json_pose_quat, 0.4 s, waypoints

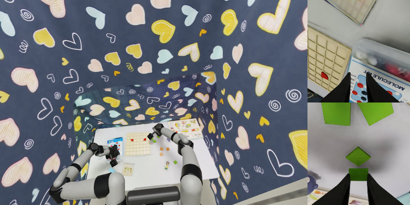R 561 -96 30, 14 -20 -97, 85 53 1, 23. L 381 259 79, 14 -35 -93, -29 88 -37, 21. Camera -87 -1 1164, 67 -4 -74, -8 -100 -1
{"right": {"position": [0.561, -0.096, 0.030], "rotation": [0.110, 0.483, 0.867, -0.056], "gripper": 0.023}, "left": {"position": [0.381, 0.259, 0.079], "rotation": [0.044, -0.159, 0.969, -0.186], "gripper": 0.021}}

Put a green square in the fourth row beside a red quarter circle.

{"right": {"position": [0.531, 0.033, 0.046], "rotation": [0.131, 0.258, 0.957, -0.025], "gripper": 0.019}, "left": {"rotation": [0.043, -0.160, 0.969, -0.186], "gripper": 0.022}}
